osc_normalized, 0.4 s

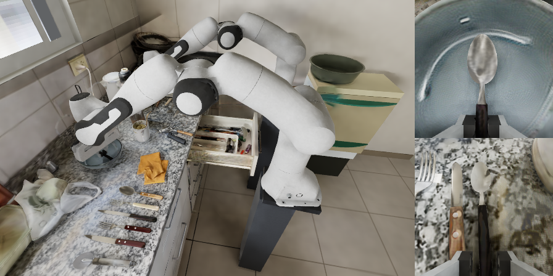R 754 -175 21, -2 27 -96, 100 7 -1, 23. L 768 333 42, 4 4 -100, -27 -96 -5, 10. Camera 169 837 694, 17 -73 -67, -97 -23 0

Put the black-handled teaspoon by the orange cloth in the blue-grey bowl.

[-0.002, -0.002, 0.001, 0.000, 0.000, 0.000, 0.38, -0.001, 0.001, 0.003, 0.000, 0.000, 0.000, 0.84]
